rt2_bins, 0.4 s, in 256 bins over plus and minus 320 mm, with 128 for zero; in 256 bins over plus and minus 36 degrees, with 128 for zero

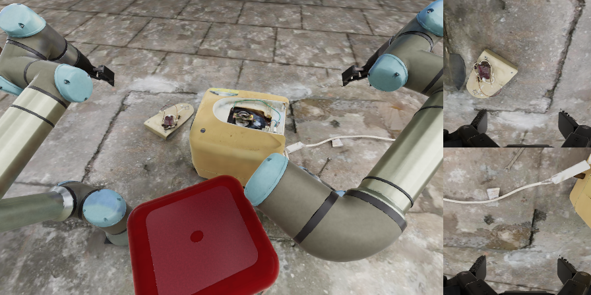R 370 -464 433, 49 -5 -87, 1 100 -5, 88. L 383 452 422, 49 -1 -87, 0 100 -1, 88. Camera -271 1 888, 61 1 -79, 1 -100 -1

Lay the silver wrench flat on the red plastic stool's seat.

0 134 114 94 144 150 100 0 128 128 128 128 128 128 0
